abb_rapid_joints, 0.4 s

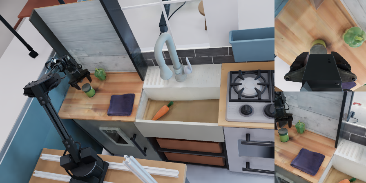R joints 28 30 -1 2 59 -23, 344 184 218, 2 1 -100, 77 -63 0, 49. Camera -168 -511 988, 48 42 -77, 28 -90 -33
MoveAbsJ [28.2,30.0,-1.2,2.1,58.9,-22.7], vmax, fine, tool0;
g_MoveTo 48.5;

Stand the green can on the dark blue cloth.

MoveAbsJ [28.7,30.0,-1.0,2.0,59.4,-22.9], vmax, fine, tool0;
g_MoveTo 50.2;
